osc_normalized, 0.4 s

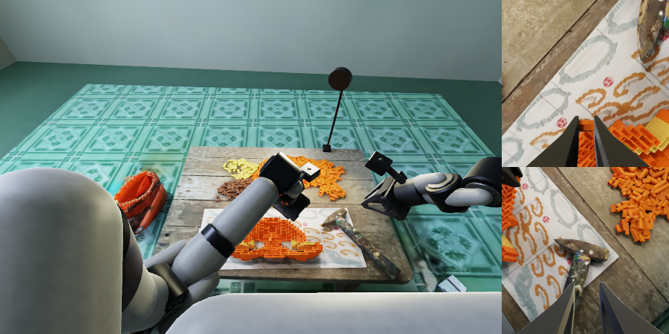R 436 -228 135, 38 45 -81, 76 -65 0, 20. L 455 -48 74, 23 -30 -93, -75 -66 3, 12. Base. Camera 66 58 641, 70 1 -71, 0 -100 -1

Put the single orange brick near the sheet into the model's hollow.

[0.000, 0.000, 0.000, 0.000, 0.000, 0.000, 0.54, -0.215, 0.130, 0.001, -0.064, -0.037, -0.428, 0.75, 0.000, 0.000, 0.000]
